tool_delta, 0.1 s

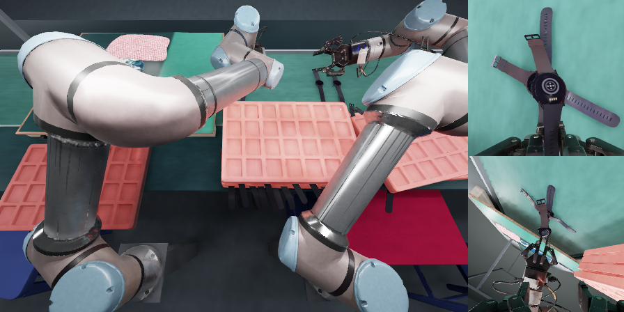R 336 470 626, -97 25 -2, 15 50 -85, 59. L 27 588 661, -5 96 28, 14 28 -95, 17. Camera 649, 0 91 40, 100 0 0

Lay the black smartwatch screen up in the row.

R493499503505495506501 L501497492501500500483
